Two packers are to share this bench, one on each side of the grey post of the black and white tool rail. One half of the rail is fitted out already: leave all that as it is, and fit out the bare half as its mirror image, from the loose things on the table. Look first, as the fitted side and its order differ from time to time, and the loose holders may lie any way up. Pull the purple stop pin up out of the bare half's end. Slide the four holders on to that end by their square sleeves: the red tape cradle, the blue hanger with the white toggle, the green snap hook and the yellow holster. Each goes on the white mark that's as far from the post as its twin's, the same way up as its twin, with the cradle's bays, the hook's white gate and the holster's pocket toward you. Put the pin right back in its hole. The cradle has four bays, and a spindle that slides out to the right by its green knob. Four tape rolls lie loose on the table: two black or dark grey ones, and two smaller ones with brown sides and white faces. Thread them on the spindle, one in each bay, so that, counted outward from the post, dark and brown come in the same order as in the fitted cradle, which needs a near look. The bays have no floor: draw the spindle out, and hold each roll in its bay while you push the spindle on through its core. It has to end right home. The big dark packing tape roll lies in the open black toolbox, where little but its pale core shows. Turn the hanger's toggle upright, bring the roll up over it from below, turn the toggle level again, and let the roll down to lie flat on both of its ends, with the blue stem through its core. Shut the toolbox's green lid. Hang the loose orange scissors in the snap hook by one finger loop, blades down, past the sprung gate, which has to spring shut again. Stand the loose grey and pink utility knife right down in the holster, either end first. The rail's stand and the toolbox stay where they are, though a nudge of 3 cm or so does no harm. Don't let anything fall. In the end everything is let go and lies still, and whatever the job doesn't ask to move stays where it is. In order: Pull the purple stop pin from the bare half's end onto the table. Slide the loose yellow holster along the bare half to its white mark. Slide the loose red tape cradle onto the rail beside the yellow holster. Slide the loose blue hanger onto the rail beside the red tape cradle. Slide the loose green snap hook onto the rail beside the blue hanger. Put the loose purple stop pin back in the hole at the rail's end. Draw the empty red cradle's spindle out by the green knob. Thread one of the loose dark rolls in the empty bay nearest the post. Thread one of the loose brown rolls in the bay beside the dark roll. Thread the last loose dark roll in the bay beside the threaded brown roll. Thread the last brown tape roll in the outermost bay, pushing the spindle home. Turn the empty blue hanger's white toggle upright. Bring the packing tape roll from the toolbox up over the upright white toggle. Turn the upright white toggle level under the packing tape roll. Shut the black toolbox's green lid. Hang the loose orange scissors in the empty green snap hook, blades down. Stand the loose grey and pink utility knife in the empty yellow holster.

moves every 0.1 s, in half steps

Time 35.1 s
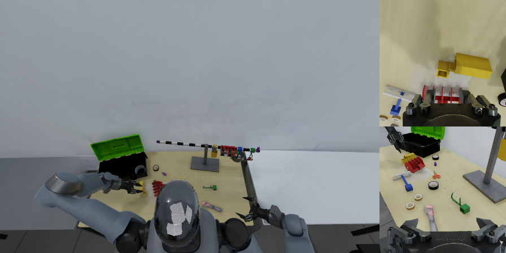C548 R563762329433558546557501582104e588697210 L403792366559580513470507595042e362652310

L487508487507516497500e468532467
L490506489505512499500e466534459
L494500499507510497500
L492500498507510497500
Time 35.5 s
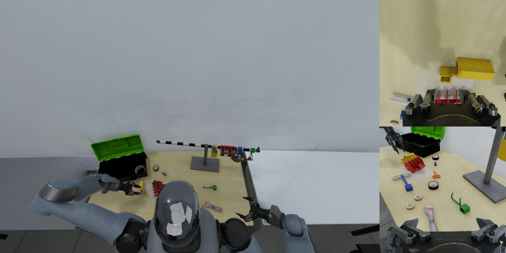C548 R563762329433558546557501582104e588697210 L401793363561578510478504597042e358657305

L491504495505510499500e480526472
L492506490504510498500e475532464
L496500500504506498500
L498496503
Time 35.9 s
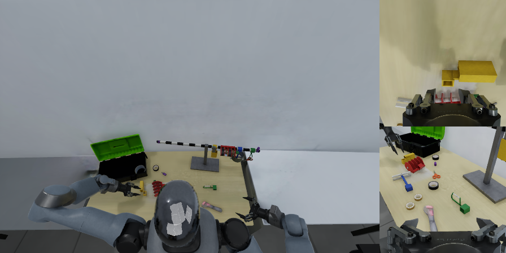C548 R563762329433558546557501582104e588697210 L399795362563577509484502599042e354662300

L502496501e496506488
Le496506488
hold
hold
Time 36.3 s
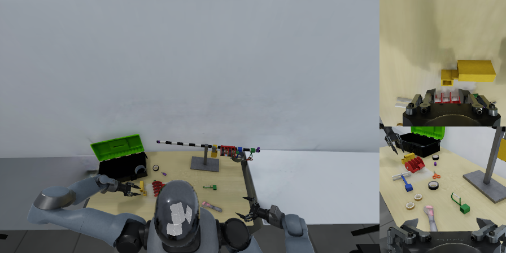C548 R563762329433558546557501582104e588697210 L399794362563577509484502599042e354662299

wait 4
L517522503
L533542508500498500500
L533538503
L523526500e486536492
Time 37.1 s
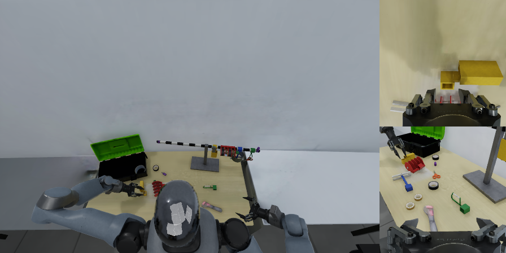C548 R563762329433558546557501582104e588697210 L404800363563577509484502599043e352668301

L519522504e487534490
L520520502
L511512502500500500460
L504504498500500500460
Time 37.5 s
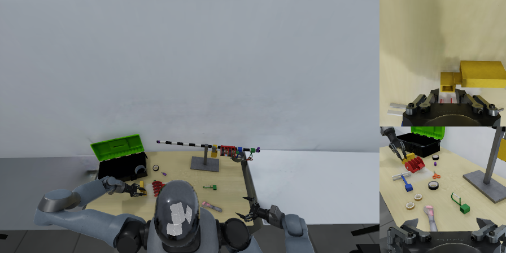C548 R563762329433558546557501582104e588697210 L407804363563577509484502599030e350673300

L500500500500500500470
L500500500500500500474
L500500500501500498474
L499500502501500498474
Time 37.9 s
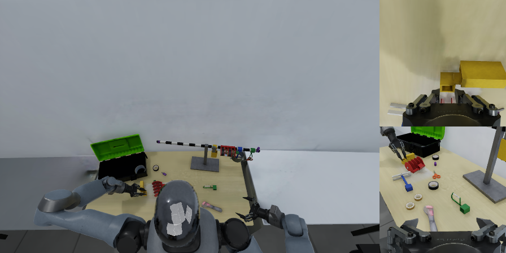C548 R563762329433558546557501582104e588697210 L407804363563577509484501599027e351672299

L499478502
L499456502
L501444505
L502444504
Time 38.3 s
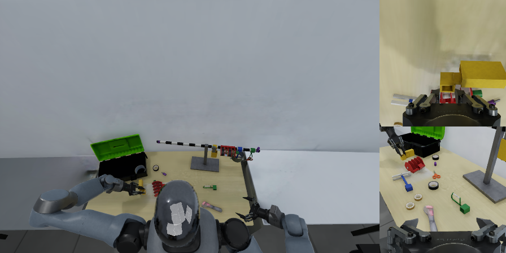C548 R563762329433558546557501582104e588697210 L407797363563577509484502599027e352667298

L502468501
L502490501
hold
hold
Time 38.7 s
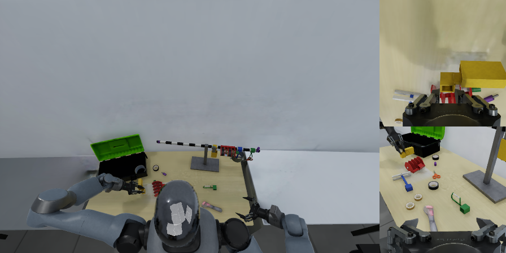C548 R563762329433558546557501582103e588697210 L407793363563577509484501599027e353664297

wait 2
L508466519489492491490
L511434537477486484490
L498430550477484484490
L496438546477482484490
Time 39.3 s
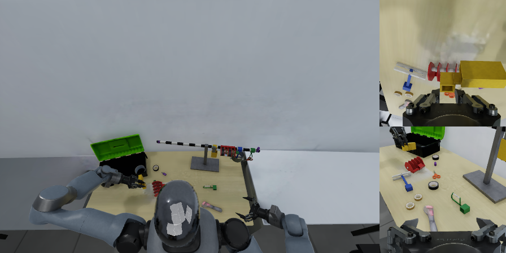C548 R563762329433558546557501582103e588697210 L410780370572569504475520595027e353663300

L493446540475482483490
L493450540476482481490
L489458538476480481490
L488460535475480483490
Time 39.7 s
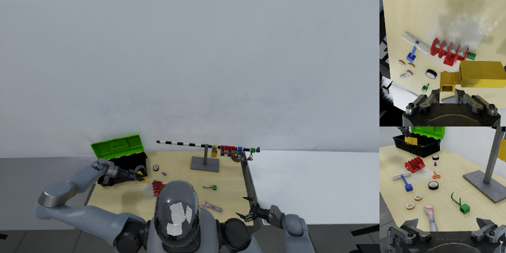C548 R563762329433558546557501582103e588697210 L410769377581558503468541585027e354665305

L488464535477480484490
L490466536478480482490
L491472534476480481490
L490476536476480481490
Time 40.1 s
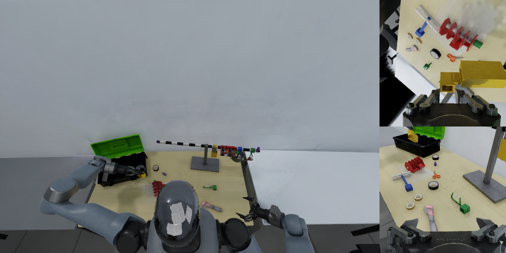C548 R563762329433558546557501582103e588697210 L409761384589546506464560571027e355667309

L491478539478478482490
L491480539478478482490
L494480541479480481490
L495482544479480481490
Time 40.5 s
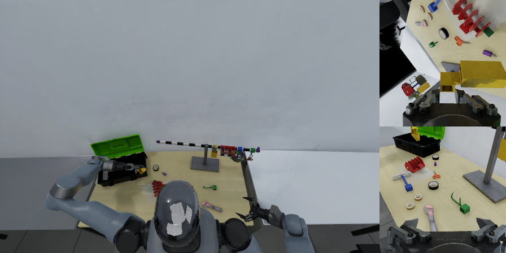C548 R563762329433558546557501582103e588697210 L409756391593535513464574557027e355670313

L497484547477480479490e497530512
L499486548477480479490e495532509
L500486554480478479490
L503486558479478481490
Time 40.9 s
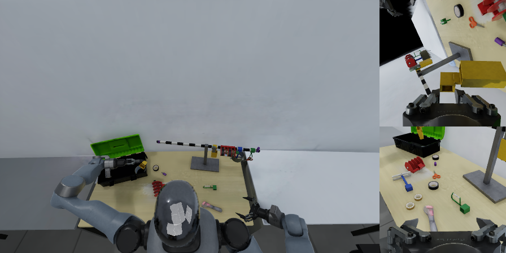C548 R563762329433558546557501582103e588697210 L409752402595522523470587538027e355676316

L507488562479480481490
L509486566480480479490
L511490567482480480490e506522522
L514490567482482483490e507522520
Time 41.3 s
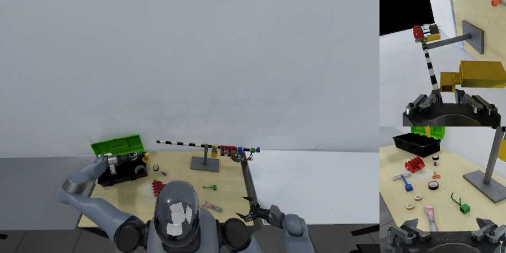C548 R563762329433558546557501582103e588697210 L411748416593511535480596521027e357679322

L510494546487488487490
L512492547489490487490
L514492559488486486490
L517492557489488487490
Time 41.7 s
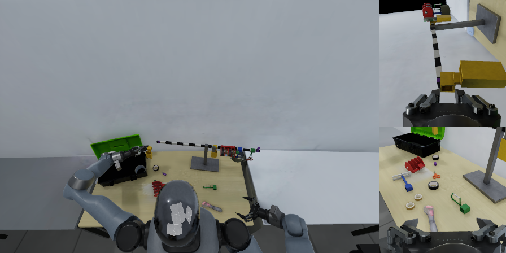C548 R563762329433558546557501582103e588697210 L414745428590505544490599510027e360681327

L515492546490490489490
L511498537491492492490
L509496531494494494490
L506500525496496495490
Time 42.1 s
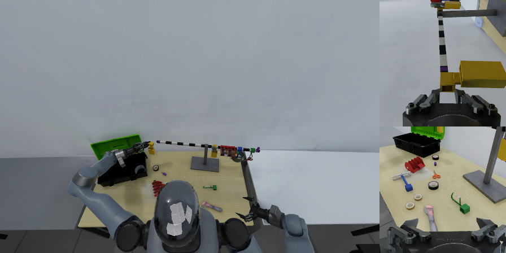C548 R563762329433558546557501582103e588697210 L417743436587501550496600504027e362682331

L505498519496496495490
L504498516496496495490
L504498512
L506500510497500498490
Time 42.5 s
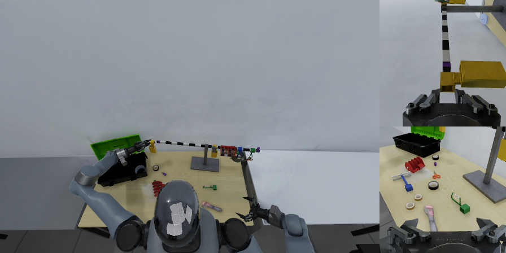C548 R563762329433558546557501582103e588697210 L418742440586499552500600501027e364683333

L503500511497498498490
L504500512e512494514
L506500510499498497490e512494514
L502498508
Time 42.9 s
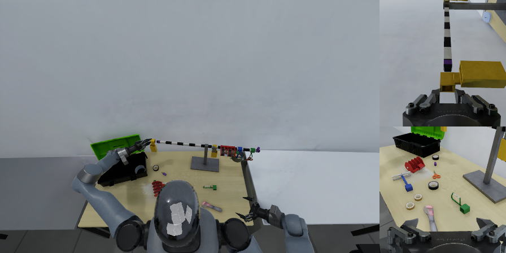C548 R563762329433558546557501582103e588697210 L419742442585498553502600500027e365682335

hold
hold
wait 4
L509502496
L519504492497500501490
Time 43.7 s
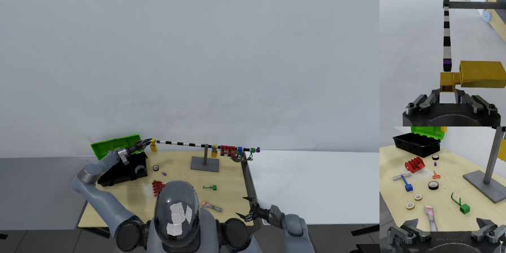C548 R563762329433558546557501582103e588697210 L420743442585499553501600500027e365682335

L523502493
L524496495
L523498497
L521498496
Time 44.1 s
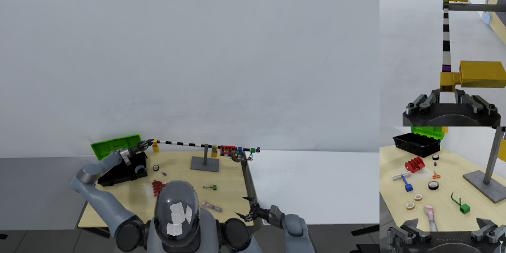C548 R563762329433558546557501582103e588697210 L424743441585499553501600499027e366680335

L516498496
L511498497e510488511
L511498497e512488512
L513500498
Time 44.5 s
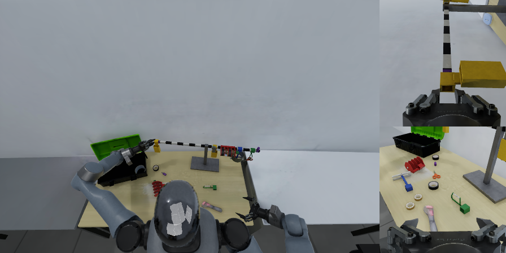C548 R563762329433558546557501582103e588697210 L426743441585499553501600499027e367679336

L513500498
L513498498
L508498498
L504500498
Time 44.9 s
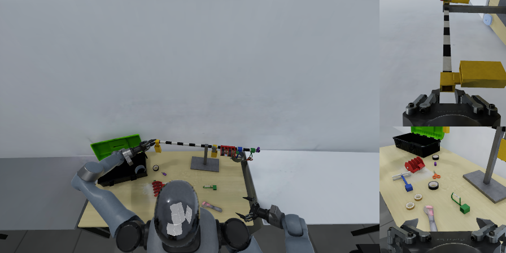C548 R563762329433558546557501582103e588697210 L428743441585499553502600499027e367678336

hold
hold
L515498498
L528498496
L551498493
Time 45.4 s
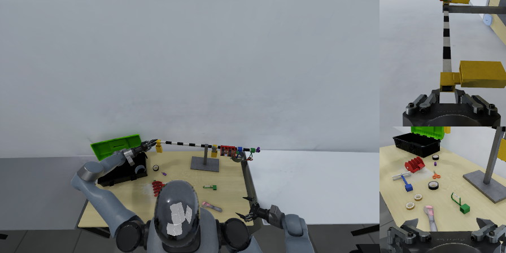C548 R563762329433558546557501582103e588697210 L431743440584499554501600499027e368677336

L566498491
L577500488
L575500487
L574498486
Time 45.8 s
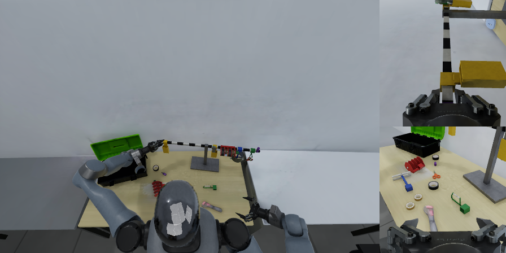C548 R563762329433558546557501582103e588697210 L443743439584499554501600499027e369675338

L574498486
L575498487
L575500487
L574500486
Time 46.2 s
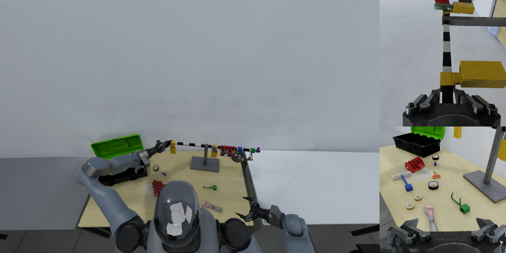C548 R563762329433558546557501582103e588697210 L460743437584499554501600499027e373673341

L574498486
L574498486e510506511
L573500487e509510512
L571500486
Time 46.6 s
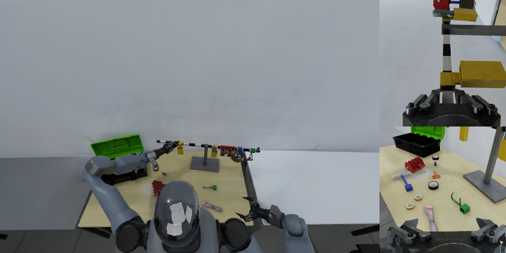C548 R563762329433558546557501582103e588697210 L474743435584499554501600499027e376674344

L573500487
L573498487
L573500487
L571500486
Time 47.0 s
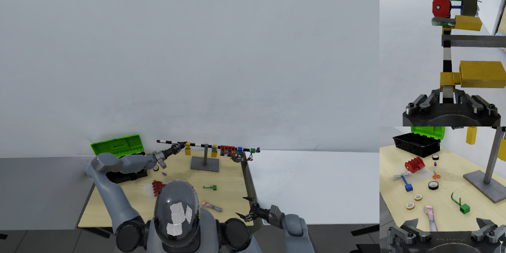C548 R563762329433558546557501582103e588697210 L487743433584499554501600499027e381674348

L563500489
L543500491e508512510
L535500493e505512508
L531500495
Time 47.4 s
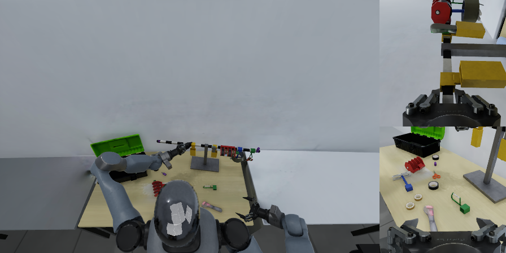C548 R563762329433558546557501582103e588697210 L497743432584499554501600499027e384676351

L534500494
L526500495
L522500494
L515500495
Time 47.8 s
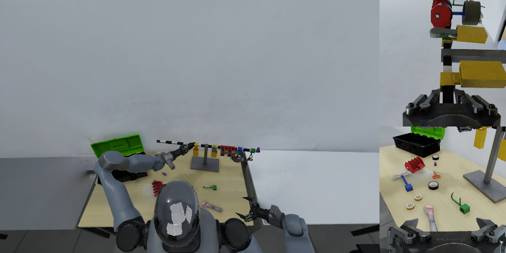C548 R563762329433558546557501582103e588697210 L502743431585499553501600499027e387676353

L512500496
L513500498
L515500498
L514500497
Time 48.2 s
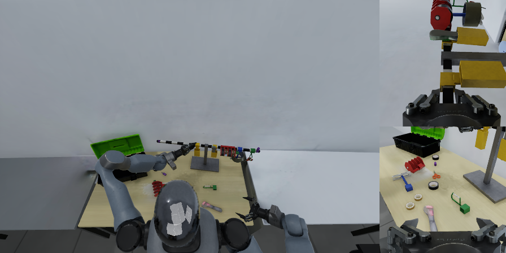C548 R563762329433558546557501582103e588697210 L504743431585499553501600499027e388676354

L513500498
L508502498500502500514
L504500498500502500511
L500500500500500500508
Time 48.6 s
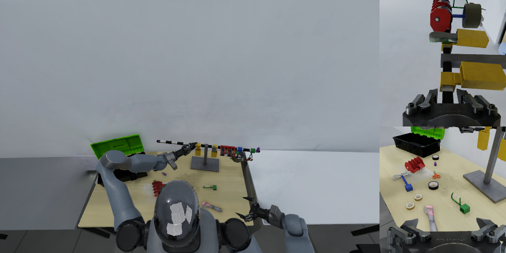C548 R563762329433558546557501582103e588697210 L506743430585499553501600499036e389676354

hold
hold
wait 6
L481500489
L460500476
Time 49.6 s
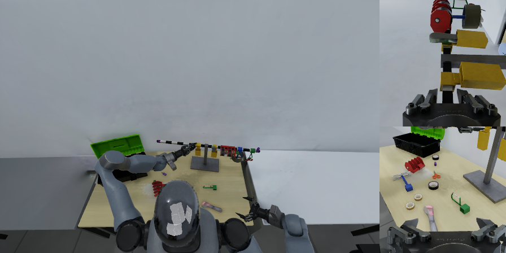C548 R563762329433558546557501582103e588697210 L503743429585499553501600499036e387676353

L452500471
L456498469
L454512468489500498530
L448528469478498498530
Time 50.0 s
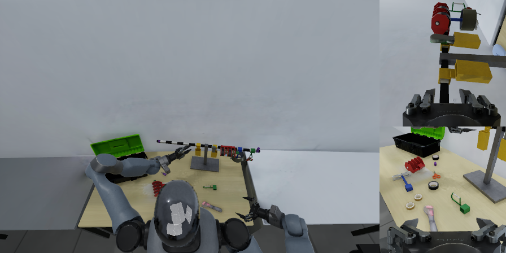C548 R563762329433558546557501582103e588697210 L495744424585500553502600496046e380675348

L454530472476498497520
L455526471477498496505e459504464
L449530468476498497500e455506459
L454526472479498497500
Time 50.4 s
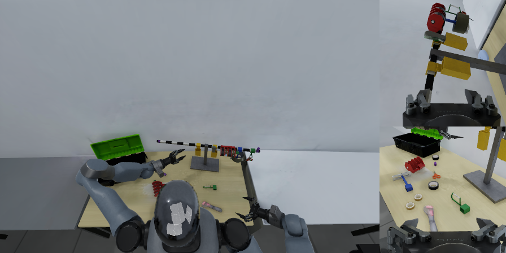C548 R563762329433558546557501582103e588697210 L484751417584509554504597478065e372675340

L456524472477498496500
L452530467474498496500
L457528470478498498500
L457526470478496498500
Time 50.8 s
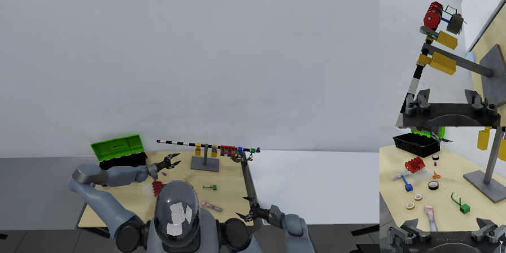C548 R563762329433558546557501582103e588697210 L473758410583517553507591460065e365675332

L452528467476496497500
L457526470479498497500
L457524470479496497500e472508458
L453528465474496496500e467508450
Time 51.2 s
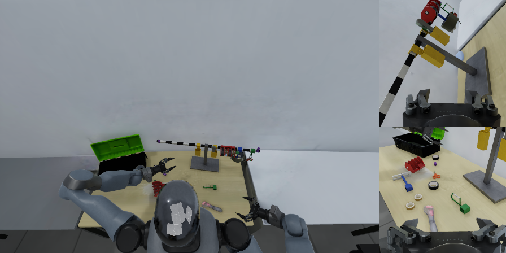C548 R563762329433558546557501582103e588697210 L465763404582524552510584447065e360675325

L458526468479496497500
L459522471479496497500
L454526463475496495500
L459524471480496498500
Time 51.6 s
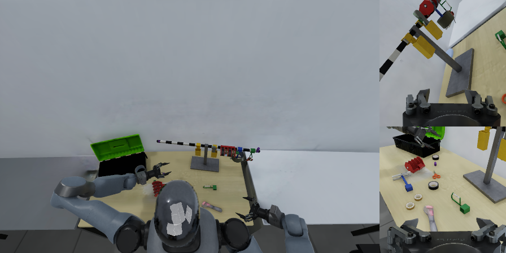C548 R563762329433558546557501582103e588697210 L455770396581532549514571431066e355676315

L459526471479496497500
L453524465475496495500e475518443
L456524472480496498500e474524442
L457520474481494496500
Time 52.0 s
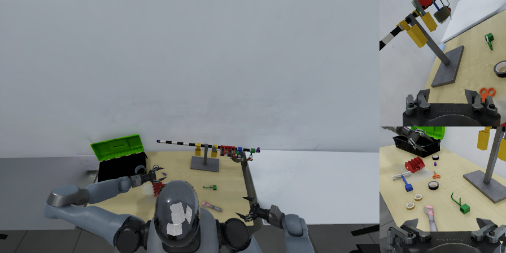C548 R563762329433558546557501582103e588697210 L447776389581537546518558421066e351678306

L452524467475494495500
L457524474479496497500
L458522477480496498500e484528444
L449526468476494497500e480542425
